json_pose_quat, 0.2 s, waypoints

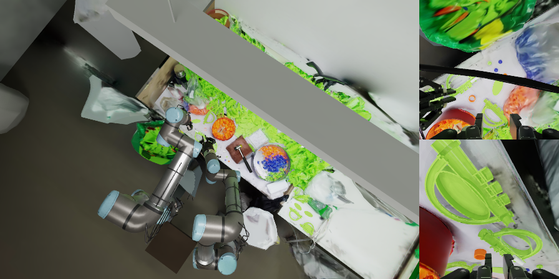R 549 312 48, 42 55 -72, -81 58 -2, 17. L 570 431 263, 17 -6 -98, 55 84 4, 35. Camera 454 199 1499, 7 5 -100, 57 -82 0
{"right": {"position": [0.549, 0.312, 0.048], "rotation": [0.337, -0.427, 0.824, 0.160], "gripper": 0.017}, "left": {"position": [0.570, 0.431, 0.263], "rotation": [0.088, 0.286, 0.954, -0.005], "gripper": 0.035}}

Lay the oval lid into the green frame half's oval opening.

{"right": {"position": [0.552, 0.305, 0.038], "rotation": [0.363, -0.396, 0.825, 0.175]}, "left": {"position": [0.608, 0.433, 0.165], "rotation": [0.031, 0.378, 0.925, -0.003]}}
